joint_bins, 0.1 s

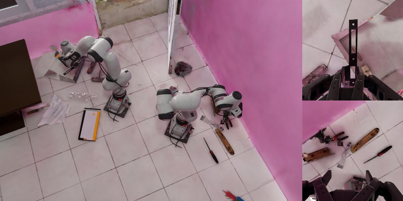R joints -47 -53 -26 -156 -21 105 19, 63 -592 313, -1 0 -100, -98 -21 1, 89. L joints 58 7 23 -135 -6 143 -74, 87 807 146, 1 3 -100, 37 93 3, 34. Camera -909 -379 2214, 41 17 -90, 39 -92 1

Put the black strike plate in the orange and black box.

128 128 128 128 128 128 128 255 126 133 128 135 125 126 117 0
